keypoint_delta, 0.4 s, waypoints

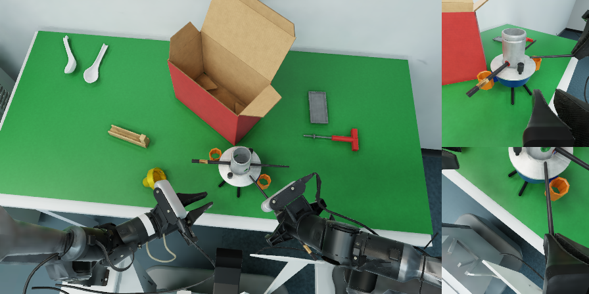R 140 744 140, -27 88 38, 81 0 58, 5. L -33 735 168, 81 35 48, 51 0 -86, 20. Camera 861, 0 93 38, 100 0 0

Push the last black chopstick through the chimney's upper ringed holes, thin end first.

R497498507503499506494499500 L500500500498500504502500496
